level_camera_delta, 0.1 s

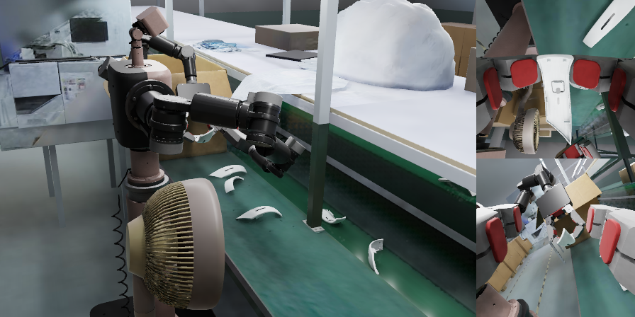R -51 521 1815, -39 -10 91, 73 57 38, 105. L -160 662 2000, 14 84 -53, 96 1 27, 8. Camera 867, 0 34 94, 100 0 0

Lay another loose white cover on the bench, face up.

R500500500500500500501 L521450462475482510492
